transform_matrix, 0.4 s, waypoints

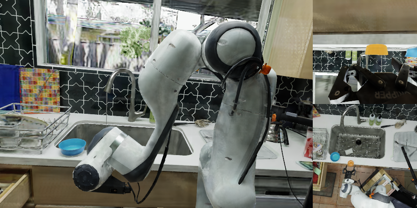R 448 9 46, 59 -73 -35, 78 63 -1, 88. Camera -127 486 473, 60 -77 -24, -77 -63 10
matrix: -0.223 0.779 0.586 0.448 0.266 0.627 -0.732 0.009 -0.938 -0.007 -0.347 0.046; gripper: 0.088

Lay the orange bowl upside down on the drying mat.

matrix: -0.234 0.782 0.578 0.474 0.291 0.623 -0.726 -0.014 -0.928 -0.001 -0.373 0.022
